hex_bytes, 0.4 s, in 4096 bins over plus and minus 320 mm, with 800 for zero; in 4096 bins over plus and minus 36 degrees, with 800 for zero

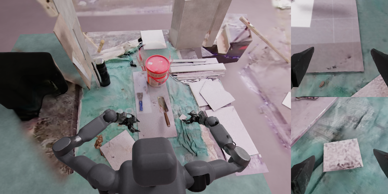R 377 1389 687, -51 70 50, 70 -1 71, 86. L -42 1268 539, 70 71 4, 6 0 -100, 83. Camera 1422, 0 84 55, 100 -1 0

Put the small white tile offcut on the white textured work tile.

7C080483D8008008000008008008008008008000B2
